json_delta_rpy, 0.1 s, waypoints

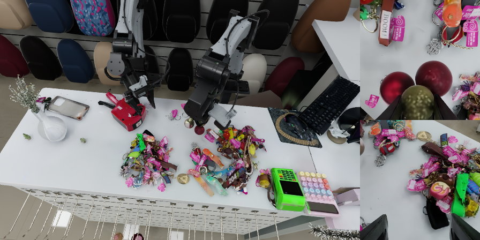R 308 -136 146, 57 52 -63, 65 -76 -4, 58. L 343 72 148, -1 1 -100, 88 -48 -1, 28. Camera 766 3 748, -57 -1 -82, -8 100 4

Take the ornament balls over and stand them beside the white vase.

{"right": {"position": {"x": -9.4, "y": 45.5, "z": 20.1}, "rotation": {"roll": 4.6, "pitch": -7.7, "yaw": 15.9}, "grip": 0.61}, "left": {"position": {"x": 0.2, "y": -0.5, "z": 0.5}, "rotation": {"roll": -0.4, "pitch": 0.1, "yaw": -0.6}, "grip": 0.18}}
